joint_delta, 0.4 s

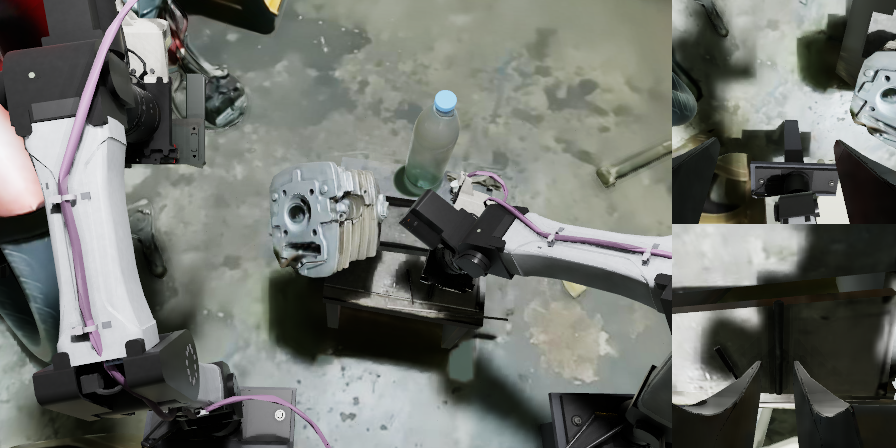R joints 54 106 66 -37 14 69, 222 -24 18, 32 3 -95, -26 -96 -12, 23. L joints 12 86 109 -87 5 9, 276 356 302, 45 0 -89, 2 -100 1, 87. Camera -71 132 872, 41 1 -91, 2 -100 0

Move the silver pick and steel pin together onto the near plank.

R474437512485533501512
